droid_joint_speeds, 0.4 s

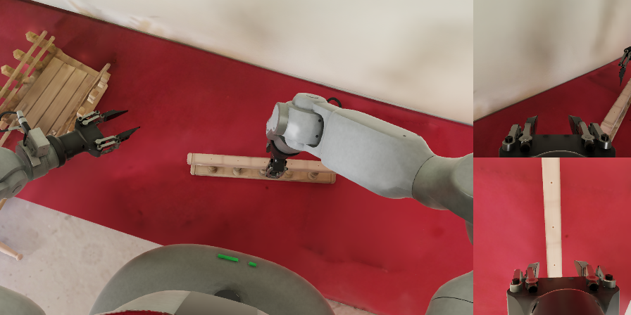R joints 14 74 -87 73 -146 31 37, 437 5 136, -4 16 -99, -97 -23 0, 56. L joints 73 -20 6 -85 -52 -23 17, 419 329 216, 71 -53 -46, -60 -80 0, 47. Camera 129 -10 1250, 26 8 -96, 29 -96 0

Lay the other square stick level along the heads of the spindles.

[0.40, -0.51, -0.16, 0.63, 0.07, 0.00, 0.00, 0.42, 0.00, 0.00, 0.00, 0.00, 0.00, 0.00, 0.00, 0.51]
